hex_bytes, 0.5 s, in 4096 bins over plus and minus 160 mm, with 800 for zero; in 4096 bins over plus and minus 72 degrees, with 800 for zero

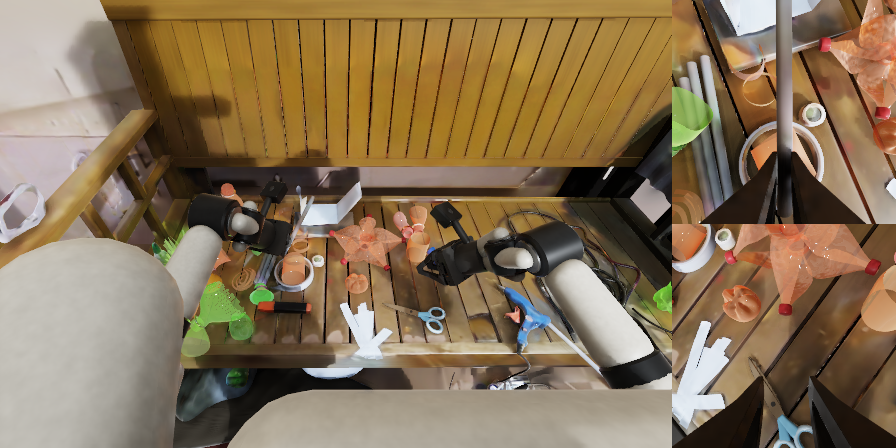R 182 546 407, -55 75 37, 76 25 60, 28. L -112 552 479, 36 80 48, 91 -18 -38, 9. Base. Camera 657, 0 72 70, 100 0 0

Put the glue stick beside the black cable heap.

A5679A86480FA2FA41AD9850E1998F65191F6ADFAB800800800
